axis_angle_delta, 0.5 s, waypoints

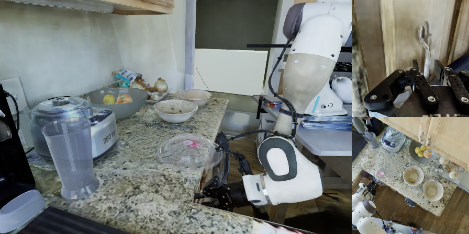R 519 401 -126, 84 -28 -46, -44 14 -89, 35. Camera 588 945 384, 1 -93 -37, -100 -2 0

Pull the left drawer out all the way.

position: 0.0 0.0 -0.1; rotation: -0.10 0.84 0.54 0.3; gripper: 3.6
